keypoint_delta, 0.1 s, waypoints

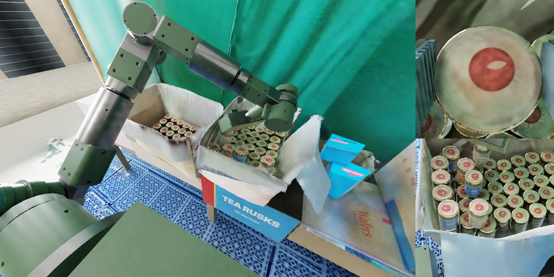R 355 98 207, -61 55 57, 69 0 73, 86. L 73 353 470, -36 75 55, 90 11 43, 47. Base. Head 29 40. Camera 583, -2 65 76, 100 3 0

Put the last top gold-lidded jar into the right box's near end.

R500500500504501504499501497 L500517498452491481534502518 B500500500 E500500
